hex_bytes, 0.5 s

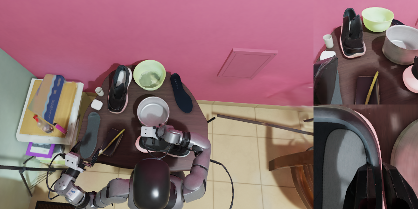R -34 1055 198, -45 89 9, 8 -6 100, 11. L -289 868 113, 36 26 89, 93 -6 -36, 80. Camera 1140, 0 94 33, 100 0 0

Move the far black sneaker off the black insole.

8247D97148037FB803FFF800800800800800800000
